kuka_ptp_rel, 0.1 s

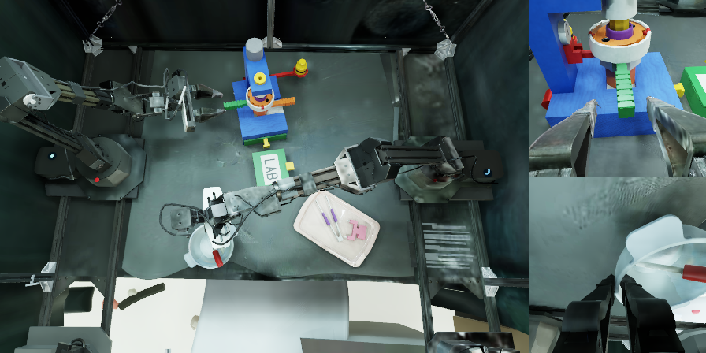R joints 16 53 -52 -2 66 6, -175 161 64, -7 37 -93, -98 -18 1, 4. L joints 41 -6 68 37 -52 -16, 153 138 129, 19 -95 -25, -98 -20 -1, 41. Camera -300 20 983, 27 -1 -96, 1 -100 1

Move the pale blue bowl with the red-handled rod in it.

R: PTP_REL {A1 -0.40, A2 1.31, A3 -2.47, A4 0.98, A5 1.99, A6 -0.95}
R: GRIP(0.0)
L: GRIP(40.0)
